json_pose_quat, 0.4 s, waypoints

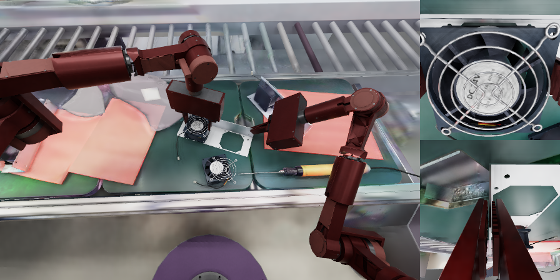R 586 -157 52, 21 61 -76, -94 33 0, 2. L 617 40 48, 0 0 -100, -33 -95 0, 80. Base. Head 0 62. Camera 259 1 584, 48 0 -88, 0 -100 0
{"right": {"position": [0.586, -0.157, 0.052], "rotation": [0.281, -0.544, 0.765, 0.199], "gripper": 0.002}, "left": {"position": [0.617, 0.040, 0.048], "rotation": [0.001, -0.986, 0.165, 0.000], "gripper": 0.080}, "base": [0.000, 0.000, 0.000], "head": [0.001, 1.079]}

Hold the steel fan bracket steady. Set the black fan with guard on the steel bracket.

{"right": {"gripper": 0.000}, "left": {"position": [0.617, 0.039, 0.045], "rotation": [0.001, -0.986, 0.165, 0.001], "gripper": 0.068}, "head": [0.000, 1.077]}
